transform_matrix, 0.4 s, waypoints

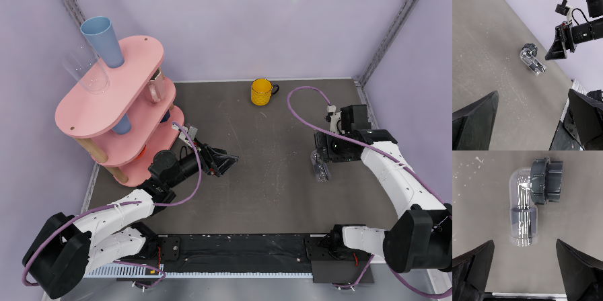R 272 -302 116, 43 2 -90, 8 -100 2, 75. L 243 41 207, 58 -81 -1, -61 -45 65, 83. Camera -107 21 854, 49 3 -87, 0 -100 -4
right matrix: 0.898 0.077 0.433 0.272 0.078 -0.997 0.017 -0.302 0.433 0.018 -0.901 0.116; gripper: 0.075
left matrix: 0.536 -0.613 0.580 0.243 0.372 -0.445 -0.814 0.041 0.758 0.652 -0.010 0.207; gripper: 0.083

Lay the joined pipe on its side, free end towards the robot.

right matrix: 0.909 0.078 0.410 0.269 0.078 -0.997 0.016 -0.302 0.410 0.017 -0.912 0.116; gripper: 0.076
left matrix: 0.540 -0.607 0.583 0.243 0.369 -0.452 -0.812 0.041 0.757 0.654 -0.021 0.207; gripper: 0.084
